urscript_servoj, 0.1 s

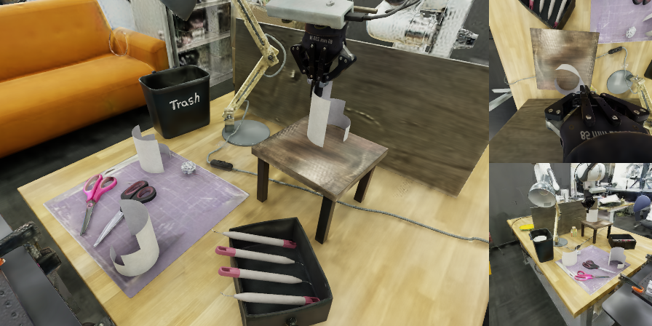R joints -3 41 -10 -81 8 121 -12, 716 -129 237, 0 0 -100, 5 100 0, 4. Camera 190 -381 486, 61 51 -61, 64 -77 -1
servoj([-0.0439, 0.7168, -0.1778, -1.4060, 0.1364, 2.1175, -0.2172])
rq_move(244)

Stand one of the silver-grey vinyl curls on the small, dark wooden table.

rq_move(248)
